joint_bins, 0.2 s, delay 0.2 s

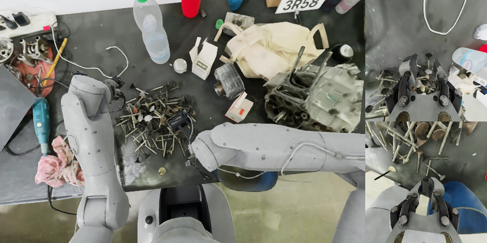R joints 2 -50 -10 -118 10 51 61, 312 -67 90, 6 17 -98, 46 -88 -13, 15. L joints 51 -99 -93 -81 84 57 -80, 565 192 73, 44 -7 -90, 76 -50 41, 36. Camera 289 -30 755, 17 -1 -99, -10 -99 -1

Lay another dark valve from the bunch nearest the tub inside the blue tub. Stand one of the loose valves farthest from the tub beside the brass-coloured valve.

125 126 128 130 128 134 125 29 124 124 124 134 130 131 131 73
